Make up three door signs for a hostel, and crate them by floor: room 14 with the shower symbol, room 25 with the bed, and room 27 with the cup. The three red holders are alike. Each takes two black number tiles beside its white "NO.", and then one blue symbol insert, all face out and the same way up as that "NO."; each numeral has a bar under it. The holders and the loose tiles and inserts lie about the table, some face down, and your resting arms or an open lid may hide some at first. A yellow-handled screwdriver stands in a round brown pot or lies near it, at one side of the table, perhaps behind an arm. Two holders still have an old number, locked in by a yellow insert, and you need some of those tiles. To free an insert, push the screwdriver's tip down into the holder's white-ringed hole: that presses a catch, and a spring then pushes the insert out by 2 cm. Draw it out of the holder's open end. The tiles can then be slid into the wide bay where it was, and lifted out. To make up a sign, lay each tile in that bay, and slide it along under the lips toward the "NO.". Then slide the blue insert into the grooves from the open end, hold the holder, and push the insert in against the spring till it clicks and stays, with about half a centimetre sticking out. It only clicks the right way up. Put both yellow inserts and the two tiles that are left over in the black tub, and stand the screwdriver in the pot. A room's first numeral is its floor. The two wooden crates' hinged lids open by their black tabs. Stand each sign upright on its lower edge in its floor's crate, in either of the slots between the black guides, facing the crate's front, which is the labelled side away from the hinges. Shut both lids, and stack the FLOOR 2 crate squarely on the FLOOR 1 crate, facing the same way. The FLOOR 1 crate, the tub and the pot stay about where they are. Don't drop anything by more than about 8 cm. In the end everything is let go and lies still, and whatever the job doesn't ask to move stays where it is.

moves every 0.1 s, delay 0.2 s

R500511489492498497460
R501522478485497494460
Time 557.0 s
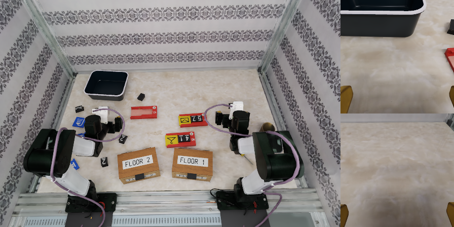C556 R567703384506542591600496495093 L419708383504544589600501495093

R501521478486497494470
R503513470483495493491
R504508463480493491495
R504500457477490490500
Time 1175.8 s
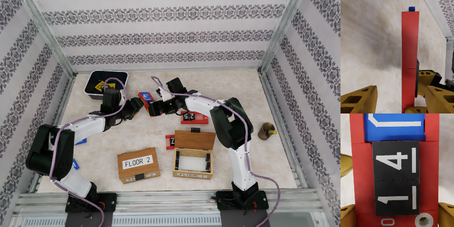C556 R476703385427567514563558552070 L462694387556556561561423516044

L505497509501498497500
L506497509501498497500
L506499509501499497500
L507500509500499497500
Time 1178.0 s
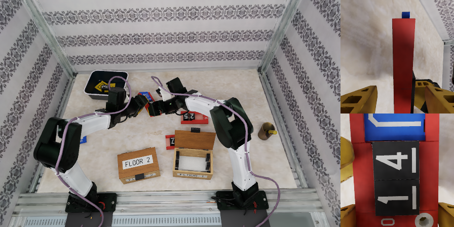C556 R476703385427567514563558552070 L465695392556554562559421516027

L500501499499500501493
L499501499499500501493
L499501499499500501493
hold
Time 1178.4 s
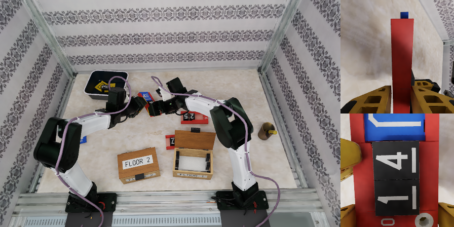C556 R476703385427567514563558552070 L465695392556554562559421515016

hold
R500501500500500500522
R500500500500500500522
R500501499499501499515
R503506496498501498500 L500496502
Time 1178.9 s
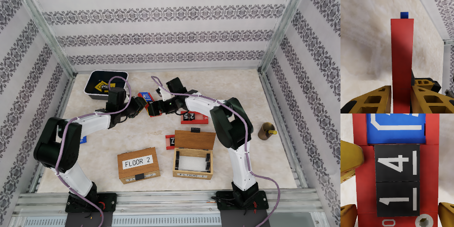C556 R475702385426566514562558553083 L465696391556555562559421517016

R504508495497501497500 L501494504503500499490
R504508495497501498500 L501494504504500499490
R512504493496500497500 L502494504504500499490
R520501490495500496500 L501494504503500499490
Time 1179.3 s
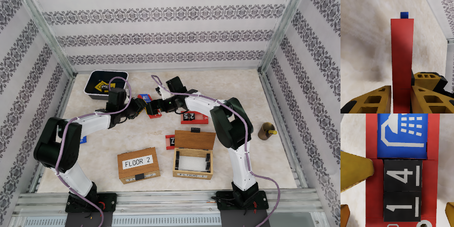C556 R475701386425565515561558554091 L465697391556557560560422518016

R528494487494500496500 L501494503503500499490
R532488485495499497500 L501495503
R532487485495499497500 L501496502
R525494484495498497500 L501497502
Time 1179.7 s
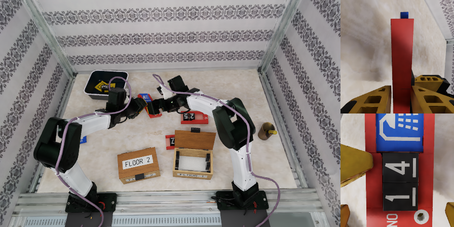C556 R478698385426566515562558553091 L465696391556556561560422517016

R520500486494499497500
R517505488494499497500
R515507489494500497500
R510509490495499497500
